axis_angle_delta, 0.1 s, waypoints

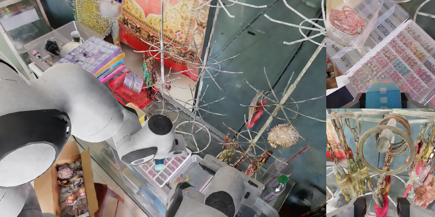R 544 24 158, 73 12 -67, 16 -99 0, 35. L 418 265 102, 7 10 -99, 76 -65 -1, 27. Camera 147 -3 888, 46 42 -78, 68 -74 0

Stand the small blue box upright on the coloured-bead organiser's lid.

right position: 0.0 0.0 0.0; rotation: -0.29 -0.20 -0.94 0.3; gripper: 3.5
left position: 0.4 -0.5 -1.4; rotation: 0.22 -0.92 0.32 1.1; gripper: 2.3
